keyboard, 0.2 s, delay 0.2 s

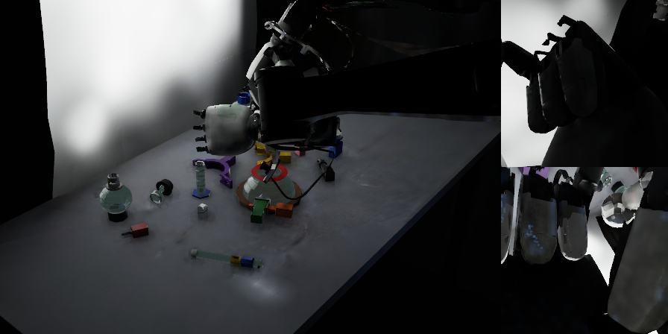R 65 571 1189, -20 38 -90, 55 -72 -43, 28, tips 44 100 68, 46 46 74, 27 74 5, 40 74 -9, 51 73 -27. L -40 574 1158, -15 -17 97, -99 9 -13, 14, tips 36 -92 67, 35 -52 68, 12 -75 5, 24 -76 -10, 38 -77 -26. Camera 737, 0 51 86, 100 0 0

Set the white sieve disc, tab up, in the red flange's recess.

R> a4 r2 w1 x3 L> x14
